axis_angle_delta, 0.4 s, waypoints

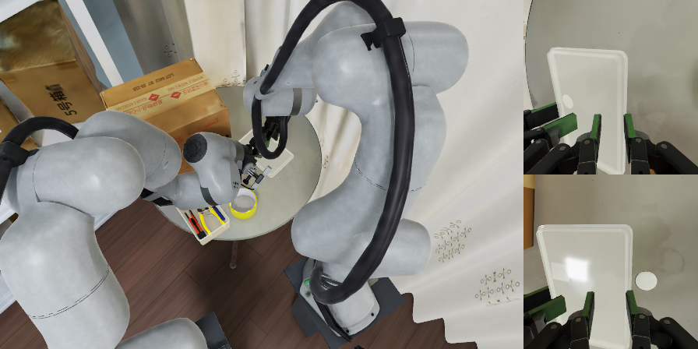R 452 -308 45, -4 19 -98, 27 -94 -20, 40. L 419 -231 37, 16 -54 -82, -22 80 -57, 30. Camera -84 33 988, 41 -24 -88, -50 -87 0

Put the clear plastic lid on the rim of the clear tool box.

right position: -1.9 1.7 1.4; rotation: 0.81 0.54 0.20 3.9; gripper: 4.0
left position: -0.3 -0.4 3.3; rotation: -0.02 0.78 0.62 1.2; gripper: 3.0
